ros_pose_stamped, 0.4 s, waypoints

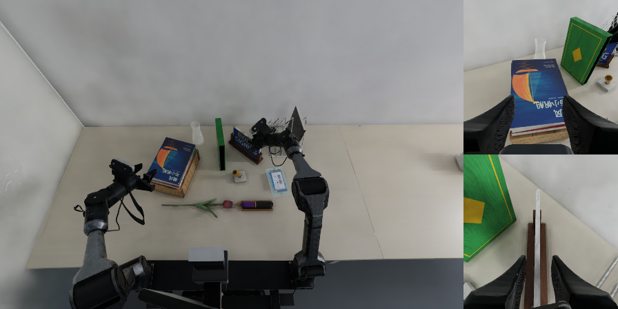R 549 -144 135, 51 51 -69, 72 -69 2, 29. L 326 275 256, 79 -38 -47, -43 -90 1, 55. Camera -100 -24 1043, 53 -2 -85, -2 -100 1
right_pose: {position: {x: 0.5489, y: -0.1440, z: 0.1345}, orientation: {x: -0.845, y: -0.362, z: -0.365, w: 0.147}}
right_gripper: {position: 0.0291}
left_pose: {position: {x: 0.3264, y: 0.2746, z: 0.2559}, orientation: {x: 0.838, y: -0.186, z: 0.500, w: 0.115}}
left_gripper: {position: 0.0550}

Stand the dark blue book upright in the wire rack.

right_pose: {position: {x: 0.5318, y: -0.1564, z: 0.1621}, orientation: {x: -0.843, y: -0.370, z: -0.361, w: 0.151}}
right_gripper: {position: 0.0297}
left_pose: {position: {x: 0.3264, y: 0.2746, z: 0.2558}, orientation: {x: 0.838, y: -0.186, z: 0.499, w: 0.116}}
left_gripper: {position: 0.0559}
